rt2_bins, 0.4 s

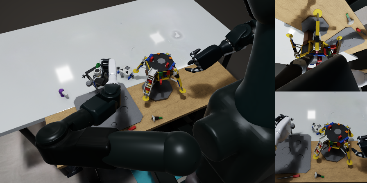R 366 -104 237, 48 45 -76, -64 76 4, 29, tips -30 56 214, -22 101 208, -28 67 143, -46 80 131, -69 89 130. L 529 234 206, 83 27 -48, 38 -92 13, 28, tips 7 69 218, 1 117 214, 16 73 153, 34 84 140, 58 94 142. Camera -140 383 901, 56 -28 -78, -45 -89 0

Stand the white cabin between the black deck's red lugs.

0 129 127 128 128 128 127 158 128 128 128 128 128 128 128 128 128 128 128 128 128 128 128 122 105 148 127 125 95 255 128 128 128 128 128 128 128 128 128 128 128 128 128 128 128
